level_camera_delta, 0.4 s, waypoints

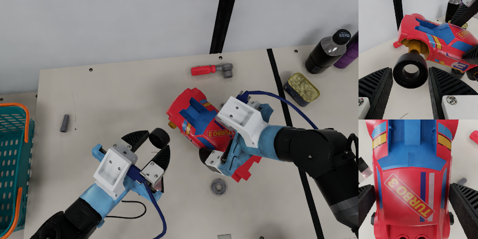R 85 552 160, -48 82 33, 59 2 81, 95. L -60 536 133, 55 38 74, 80 0 -59, 45. Camera 723, -1 94 33, 100 1 0

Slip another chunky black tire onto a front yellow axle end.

R500500500500500500459 L510501508498501502485
